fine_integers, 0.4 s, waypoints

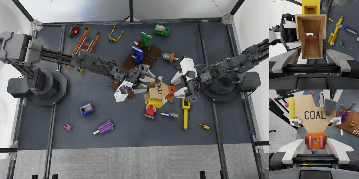R -99 -163 238, -20 78 -59, 97 7 -23, 44. L -67 -88 242, -26 -91 -32, -24 38 -89, 61. Camera -319 -13 968, 30 1 -95, -2 -100 -1
-9875,-16339,23771,-16360,-15656,-5643,4399,-6707,-8832,24160,709,-22954,15764,6106

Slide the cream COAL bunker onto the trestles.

-9826,-16398,23741,-16367,-15635,-5645,0,-6678,-8856,24239,760,-22928,15860,1032
